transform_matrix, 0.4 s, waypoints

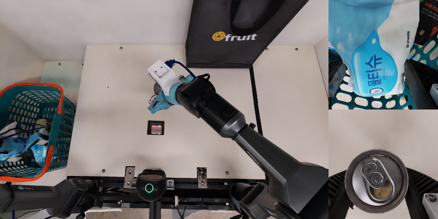R 337 4 302, 38 32 -87, 67 -75 1, 56. L 147 529 103, -5 -15 -99, 52 -85 11, 81. Camera 118 -10 844, 28 2 -96, 1 -100 -1
right matrix: 0.645 0.666 0.375 0.337 0.583 -0.746 0.322 0.004 0.494 0.011 -0.869 0.302; gripper: 0.056
left matrix: 0.851 0.522 -0.047 0.147 0.510 -0.846 -0.155 0.529 -0.121 0.108 -0.987 0.103; gripper: 0.081

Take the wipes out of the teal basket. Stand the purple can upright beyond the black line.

right matrix: 0.878 0.347 0.330 0.382 0.329 -0.938 0.113 -0.158 0.349 0.010 -0.937 0.307; gripper: 0.015
left matrix: 0.959 0.283 0.027 0.217 0.279 -0.955 0.100 0.501 0.054 -0.089 -0.995 0.239; gripper: 0.041
